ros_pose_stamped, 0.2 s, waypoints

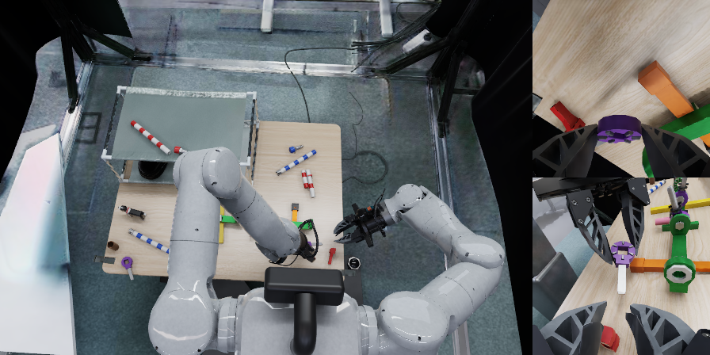R 294 -159 79, -34 81 -47, 94 24 -26, 23. L 268 -55 67, 18 -35 -92, 72 69 -13, 34. Camera -23 53 1304, 38 2 -92, 5 -100 0
right_pose: {position: {x: 0.2939, y: -0.1592, z: 0.0787}, orientation: {x: -0.577, y: -0.635, z: -0.219, w: 0.465}}
right_gripper: {position: 0.0226}
left_pose: {position: {x: 0.2684, y: -0.0550, z: 0.0669}, orientation: {x: 0.373, y: 0.906, z: -0.132, w: 0.153}}
left_gripper: {position: 0.0337}

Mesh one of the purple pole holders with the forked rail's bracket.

right_pose: {position: {x: 0.2963, y: -0.1596, z: 0.0808}, orientation: {x: -0.576, y: -0.635, z: -0.222, w: 0.464}}
right_gripper: {position: 0.0231}
left_pose: {position: {x: 0.2685, y: -0.0550, z: 0.0671}, orientation: {x: 0.373, y: 0.906, z: -0.133, w: 0.153}}
left_gripper: {position: 0.0207}
